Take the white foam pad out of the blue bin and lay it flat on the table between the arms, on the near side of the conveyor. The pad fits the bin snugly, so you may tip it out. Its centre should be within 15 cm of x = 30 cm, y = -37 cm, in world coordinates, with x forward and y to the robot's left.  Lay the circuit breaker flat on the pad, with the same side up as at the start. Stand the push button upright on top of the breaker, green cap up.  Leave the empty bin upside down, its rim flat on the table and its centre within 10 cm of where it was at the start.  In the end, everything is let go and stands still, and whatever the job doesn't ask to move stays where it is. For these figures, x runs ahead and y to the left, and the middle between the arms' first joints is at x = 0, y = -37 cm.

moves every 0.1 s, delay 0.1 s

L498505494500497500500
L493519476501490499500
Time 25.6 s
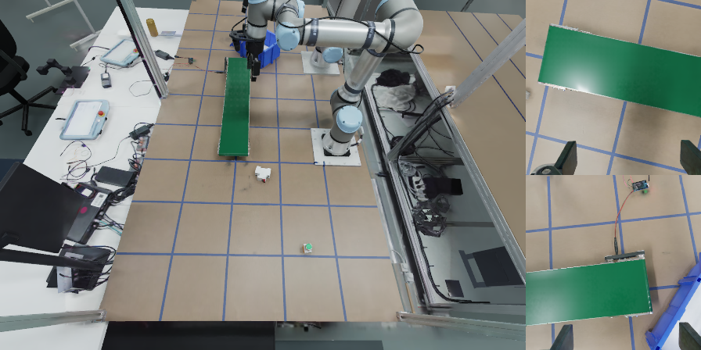C562 R484662582470595500508502600089 L497674467489599492477505597089

L487540449502479499500
L484565417504467498500
L488587388505455498500
L493574405504461498500
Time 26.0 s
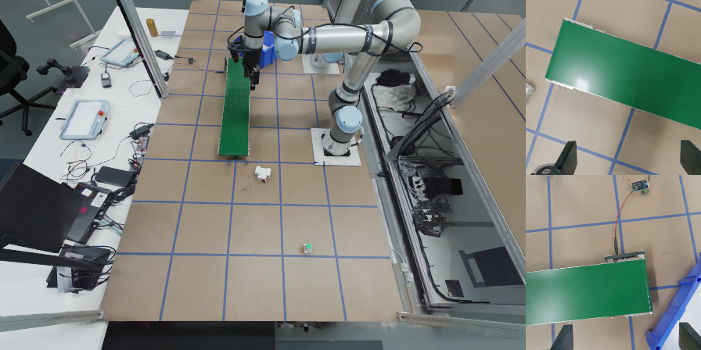C562 R484662582470595500508502600089 L495682456492599492463504593088

L504585390505455498500
L507563419504466498500
L519575404505459498500
L533584395505453498500
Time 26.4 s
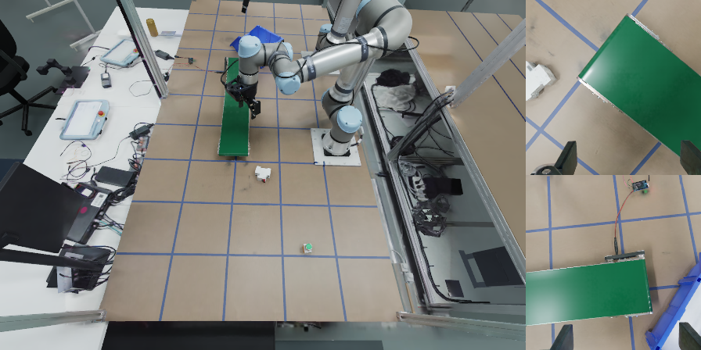C562 R484662582470595500508502600089 L494701432496600494433502574088

L530569414504461499500
L542574412504457499500
L548571419504458499500
L551566427504460499500
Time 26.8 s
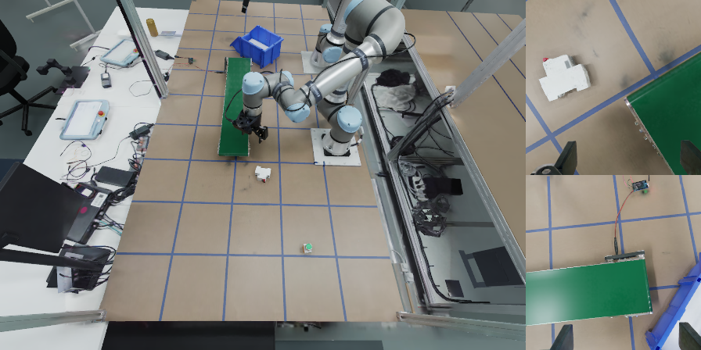C562 R484662582470595500508502600089 L503721407499600497410501543088

L545554442504467499500
L532537462503477500500
L520522478502486500500
L510511489501493500500
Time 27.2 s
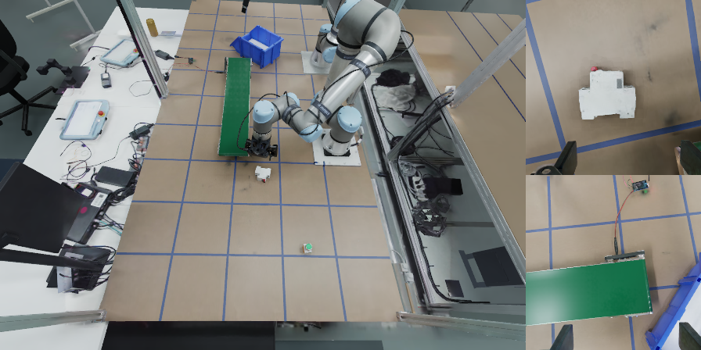C562 R484662582470595500508502600089 L512733395500600500402500520088

L505505495500496500500
L502503497
L501501499
hold
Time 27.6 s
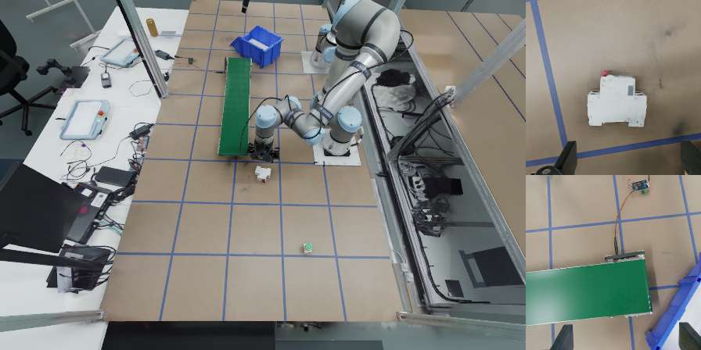C562 R484662582470595500508502600089 L514735393500600500401500516088

hold
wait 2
R496505507500501498500
R486519527500505492500
R473540558499510484500
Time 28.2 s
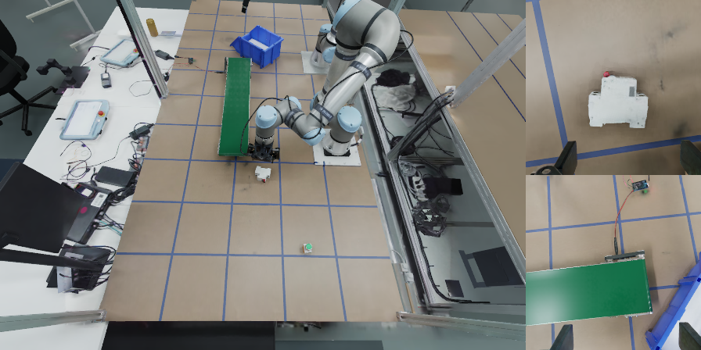C562 R483663583471596501509502600089 L514735393500600500401500515088

R463563594497517474500
R468556584497515477500
R470572612494519470500
R480555586494515478500
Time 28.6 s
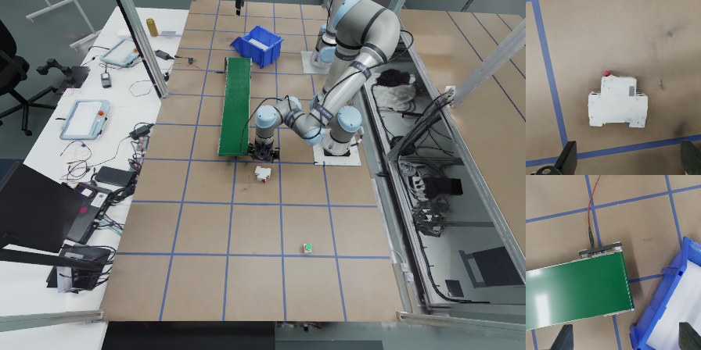C562 R476674600486599502519501598089 L514735393500600500401500515088

R485571614490520471500
R491555589492515478500
R499571616487520472500
R502555590490516479500
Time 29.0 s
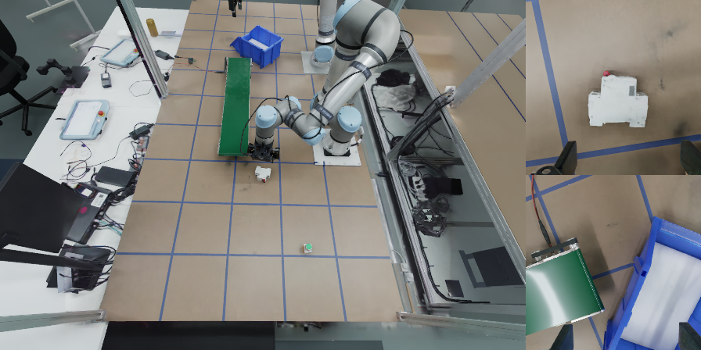C562 R472689624508600496534501594089 L514735393500600500401500515088

R513568612485521474500
R513552586488516480500
R523562602484520477500
R532565606481521477500
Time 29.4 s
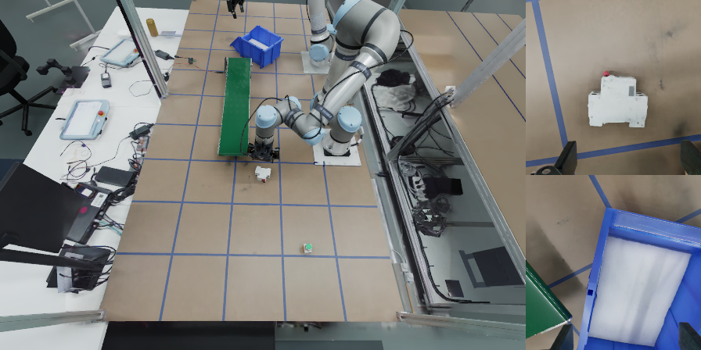C562 R474706651528594481549503587089 L514735393500600500401500515088

R528552585485517482500
R531549580484516483500
R527538560487513487500
R520526542491509491500
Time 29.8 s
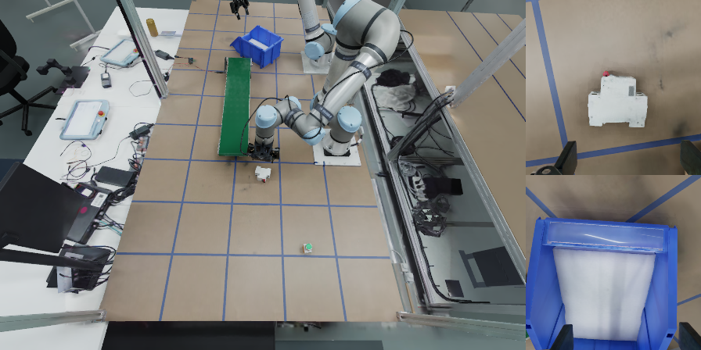C562 R480717670537586466561505579089 L514735393500600500401500515088

R513517526494506495500
R507509514497503497500
R503504507
R501502503
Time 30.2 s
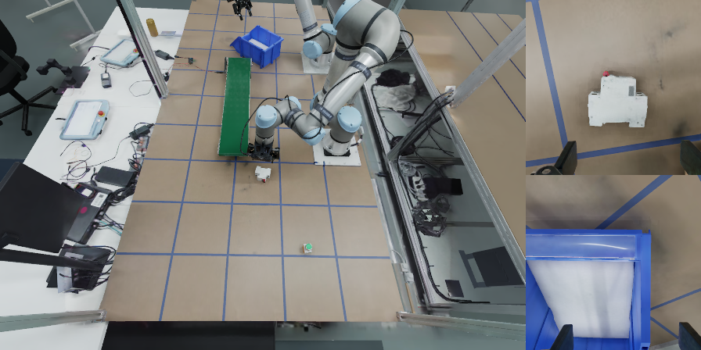C562 R484722678540582459566506575089 L514735393500600500401500515088

hold
hold
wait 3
R503504500497500498493
R507508500495500494493
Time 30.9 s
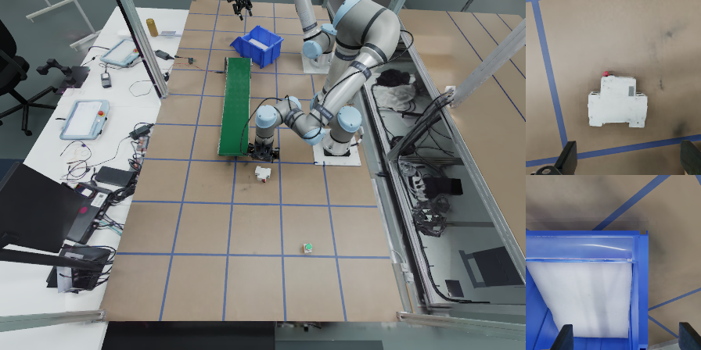C562 R484723678540581458566505575089 L514735393500600500401500515088

R510512500492500492486
R512515499490499489486
R513517499489499488486
R513517499489499488486
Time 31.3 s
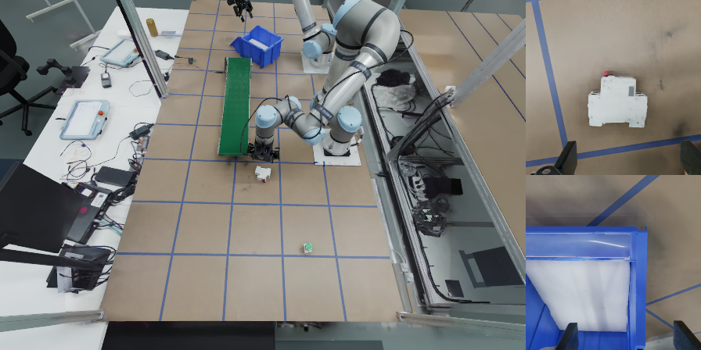C562 R487726678546575453567506574075 L514735393500600500401500515088

R513518500489499488486
R513517500489499488487
R513517500489499488486
R513517500489499487486
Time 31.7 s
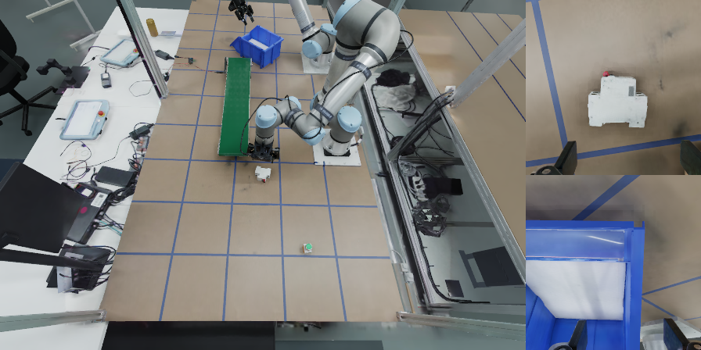C562 R490730678554565447566506574062 L514735393500600500401500515088

R514517499489499488487
R514518499489499488488
R514517496491500490492
R514516494493500493493
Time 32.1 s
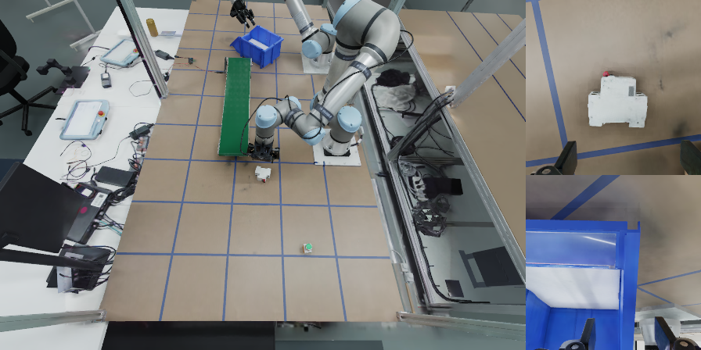C562 R493734678560555442566506574049 L514735393500600500401500515088

R514515492496500495500
R514515490497500497500
R514515489
R514514488
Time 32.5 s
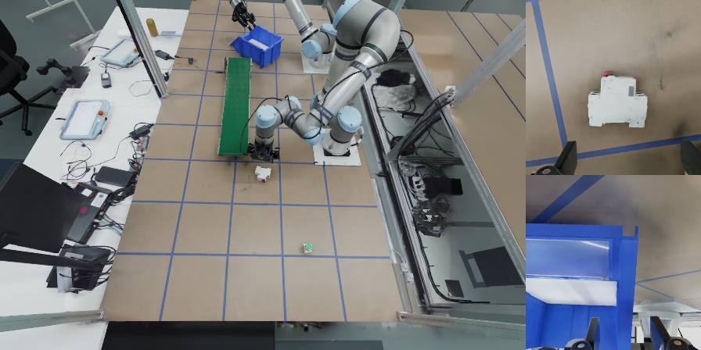C562 R496738676562550440567506574047 L514735393500600500401500515088

R512511489
R510508491
R507506493500500500460
R505504495500500500460
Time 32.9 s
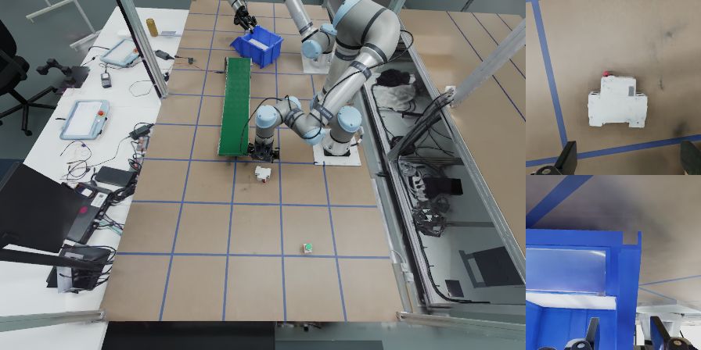C562 R499741674563549440567506574047 L514735393500600500401500515088

R503502497501500500460
R502500498
R501499499501500501469
R501499499500500501484
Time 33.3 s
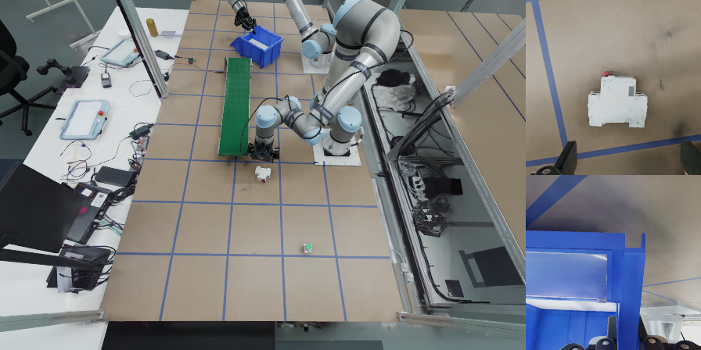C562 R500742673563549440567506574016 L514735393500600500401500515088

R500499499500500501486
R500499499500500500486
R499493499502500498486
R499488499504500495490
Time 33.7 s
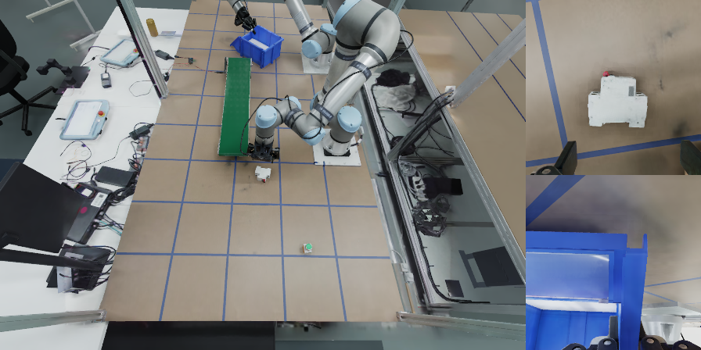C562 R500742673563550440567506574014 L514735393500600500401500515088

R499483498506500492490
R498479498507500491490
R498477498508500490490
R498476498508500489490
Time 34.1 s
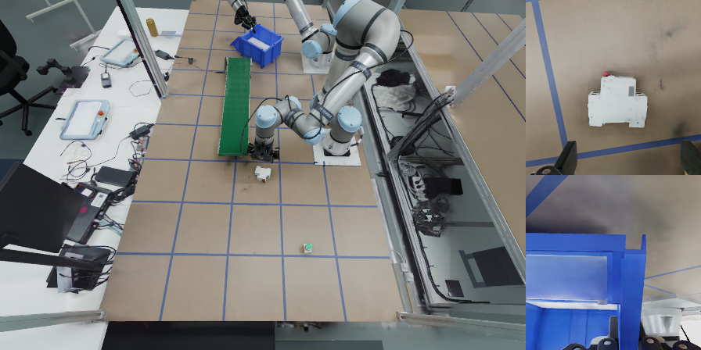C562 R500738672565549442567499574014 L514735393500600500401500515088

R498476498509500489490
R498476498509500489490
R497476497509500489490
R497477496508500489490
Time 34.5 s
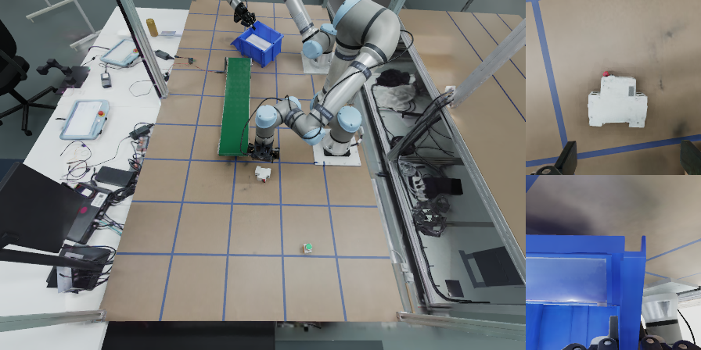C562 R499732672569547445566488574014 L514735393500600500401500515088

R496478495508501488490
R495479494508501488490
R494480493509501488490
R493480492509501488490
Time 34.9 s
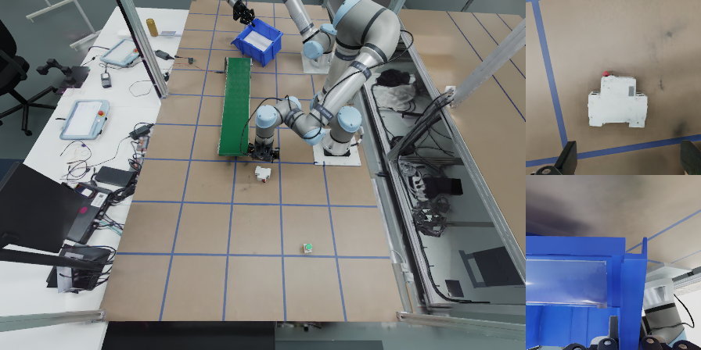C562 R498727671573544448565477572014 L514735393500600500401500515088

R493481491509501488490
R492481491509501488490
R493481491508501489490
R493480491508501489490
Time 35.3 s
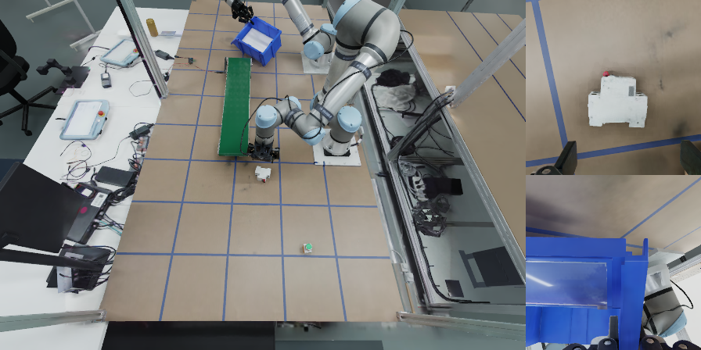C562 R496721669577541451563464569014 L514735393500600500401500515088

R494480491507501490490
R495480492506501491490
R496479493504500493490
R497478494503500495490
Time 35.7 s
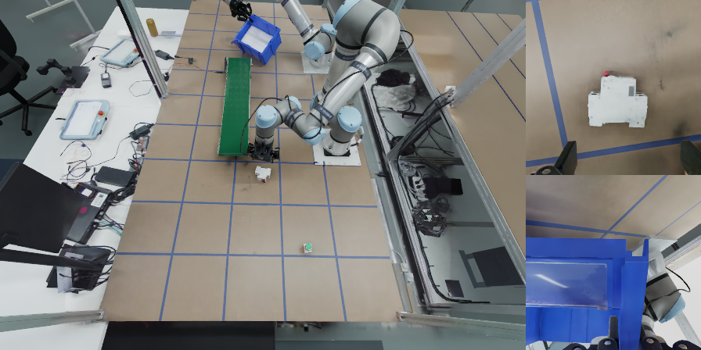C562 R495716666580538453560455566014 L514735393500600500401500515088

R498477494501500496490
R499478495501500497490
R500478495
R500477495500501498490
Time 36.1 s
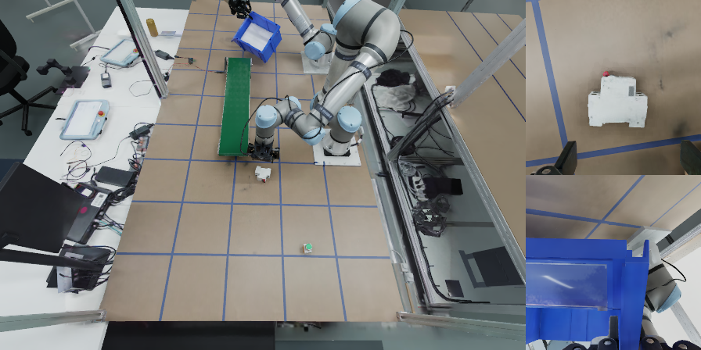C562 R495712665581536453559453565014 L514735393500600500401500515088

R500476495
R500476495
R501476495499501498490
R501476495
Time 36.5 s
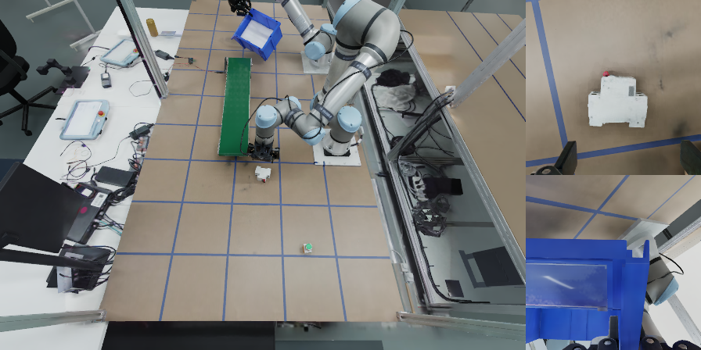C562 R495706664581535453559452565014 L514735393500600500401500515088

R501475495
R501476496
R501476496
R501475496499501499490
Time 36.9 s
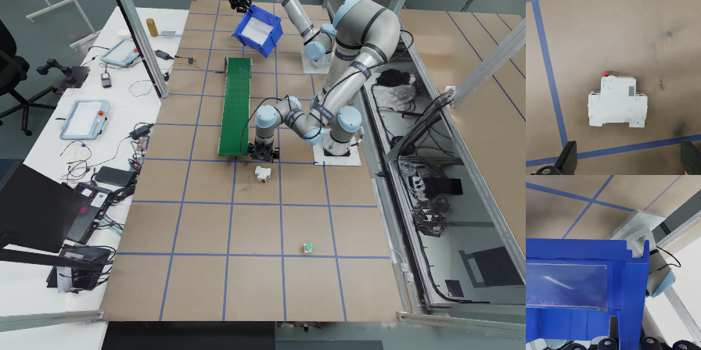C562 R495701663581534452559452565014 L514735393500600500401500515088

R501475495
R500476495
R500476495
R500476495499501499490
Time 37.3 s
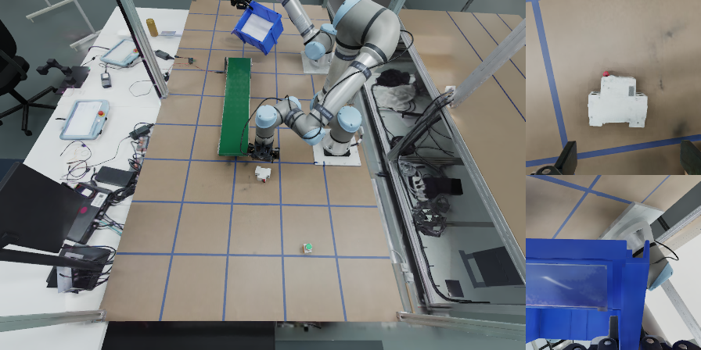C562 R495695662581533452559452565014 L514735393500600500401500515088

R501475495
R501476496
R501476496
R501475496499501499490
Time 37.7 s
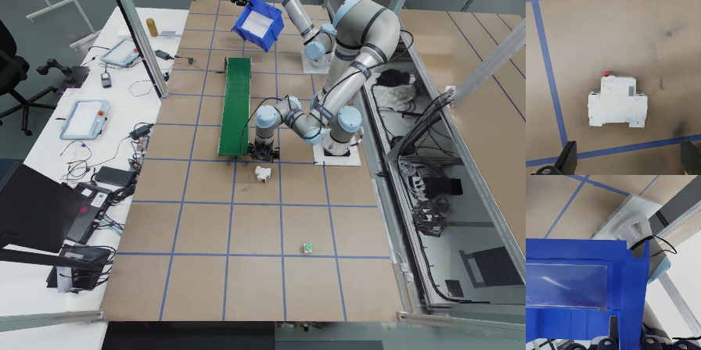C562 R495690661581532451559452565014 L514735393500600500401500515088

R501475495
R501476495
R500482496
R500488498
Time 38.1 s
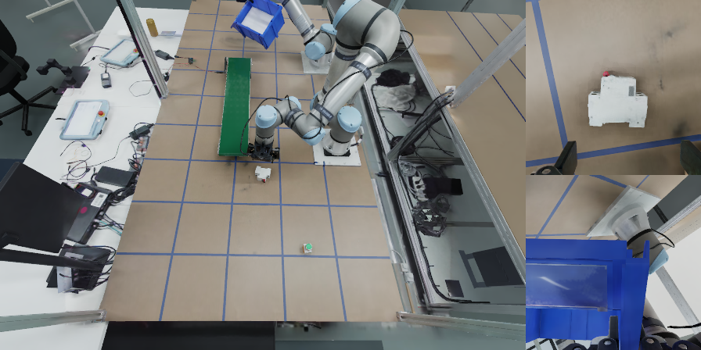C562 R496683660581532450559452565014 L514735393500600500401500515088

R500493499
R500496499
hold
hold
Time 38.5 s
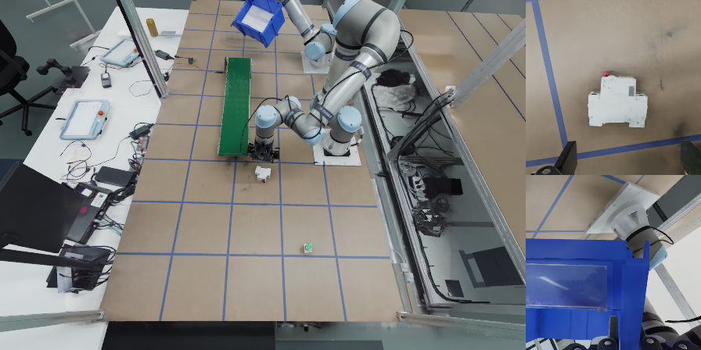C562 R496682660581532450559452565014 L514735393500600500401500515088

hold
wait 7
R499501493498500499490
R497501471493499498490
R495502439486499496490
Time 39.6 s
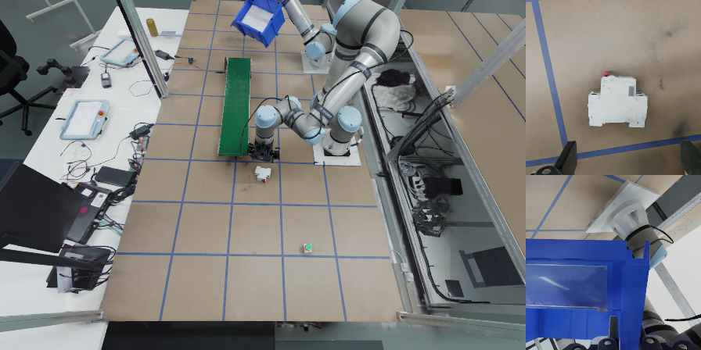C562 R495682659581531450559452565014 L514735393500600500401500515088

R495502400478499493490
R499500363471500491490
R501498383476501492490
R509497361473502489490
